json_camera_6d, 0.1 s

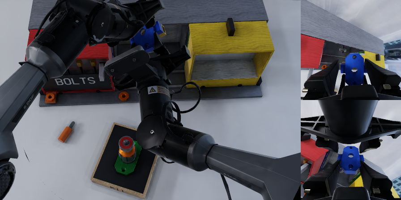R -7 -117 665, -10 -81 58, 85 -37 -37, 46. L -29 -159 670, 32 -17 93, 86 -36 -36, 62. Camera 755, 0 -48 -88
{"right": {"position": [-0.007, -0.117, 0.665], "rotation": [-0.514, -0.456, -0.727, 0.852, -0.367, -0.372], "gripper": 0.046}, "left": {"position": [-0.029, -0.159, 0.670], "rotation": [-0.395, -0.918, -0.035, 0.863, -0.358, -0.357], "gripper": 0.062}}

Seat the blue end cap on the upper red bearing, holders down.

{"right": {"position": [-0.007, -0.117, 0.665], "rotation": [-0.514, -0.456, -0.727, 0.852, -0.367, -0.373], "gripper": 0.035}, "left": {"position": [-0.023, -0.165, 0.675], "rotation": [-0.393, -0.918, -0.052, 0.862, -0.348, -0.368], "gripper": 0.062}}
